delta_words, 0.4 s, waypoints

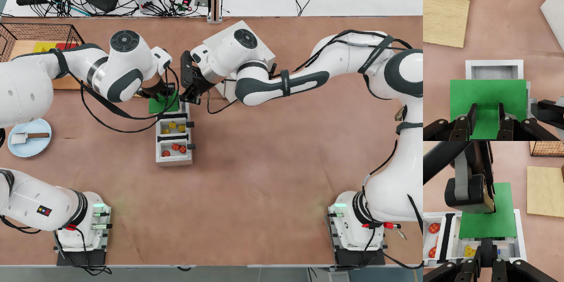R -102 839 483, -57 82 -4, -7 0 100, 17. L -188 834 478, 7 99 13, 99 -8 6, 32. Camera 1044, 0 94 34, 100 0 0

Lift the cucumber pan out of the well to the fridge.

R right 0 tipaway 0 close 17 L right 11 down 3 away 1 tipaway 1 cw 1 tipleft 1 close 32
